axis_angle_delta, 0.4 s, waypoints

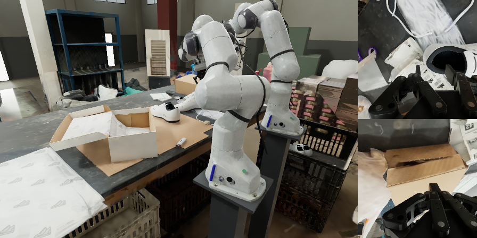R 587 -579 183, 53 11 -84, 12 97 20, 2. L 476 -287 169, -21 -17 -96, 68 68 -27, 50. Camera -290 937 540, 58 -71 -39, -77 -64 1

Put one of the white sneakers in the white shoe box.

right position: -0.1 0.0 0.0; rotation: -0.11 0.01 -0.99 0.1; gripper: 0.2
left position: -1.3 -2.1 -9.0; rotation: 0.49 0.10 0.87 2.2; gripper: 4.9
